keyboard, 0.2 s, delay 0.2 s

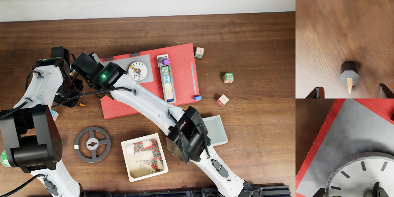R -135 785 372, -10 87 48, 75 -24 61, 36. L -263 847 317, -2 100 -2, 28 3 96, 45. Camera 895, 1 93 36, 100 -1 0

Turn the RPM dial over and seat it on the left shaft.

R> a1 s1 z54
